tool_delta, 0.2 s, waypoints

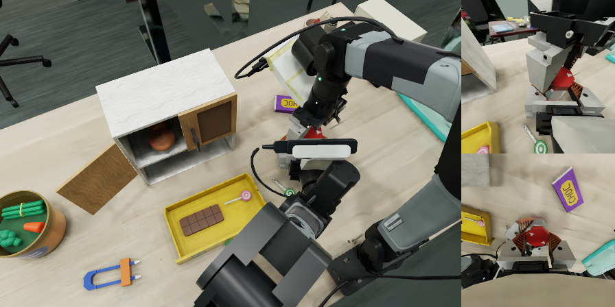R 186 583 355, 0 100 -1, 71 0 71, 63. L 185 630 360, 2 33 94, 100 0 -2, 63. Camera 659, 0 89 46, 100 0 0

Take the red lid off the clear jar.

R502500491500500498485 L499499500500500501485
